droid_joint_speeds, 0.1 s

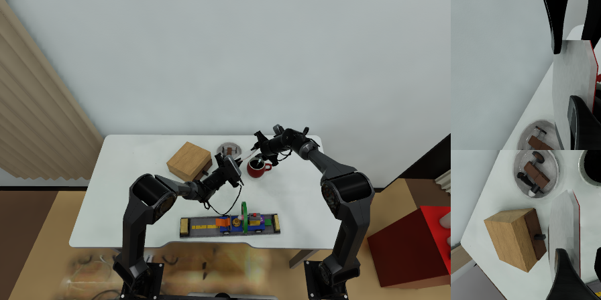R joints 16 110 -79 31 39 43, 435 -97 258, 35 45 -82, -66 -50 -56, 27. L joints -37 117 -51 4 -47 37, 398 -25 247, 72 -64 -26, -65 -50 -57, 5. Camera -110 18 1065, 57 1 -82, 0 -100 -1

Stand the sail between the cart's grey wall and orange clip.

[0.01, 0.03, 0.00, 0.01, -0.03, -0.01, 0.73, 0.00, 0.00, 0.00, 0.00, 0.00, 0.00, 1.00]
